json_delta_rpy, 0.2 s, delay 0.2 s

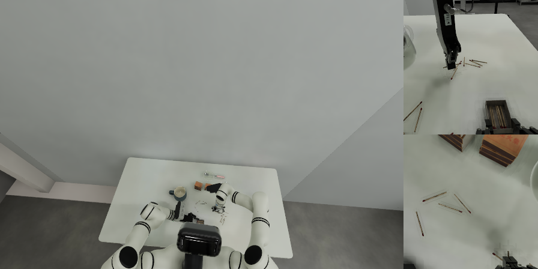R 322 -159 28, 0 0 -100, 28 -96 0, 1. L 251 -17 16, -6 -78 -62, -100 8 1, 31. Camera -43 -13 1319, 62 -3 -79, -1 -100 3

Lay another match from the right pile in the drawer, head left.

{"right": {"position": {"x": -12.9, "y": 23.4, "z": 0.0}, "rotation": {"roll": -0.1, "pitch": -0.1, "yaw": -24.2}, "grip": 0.00}, "left": {"grip": 0.48}}
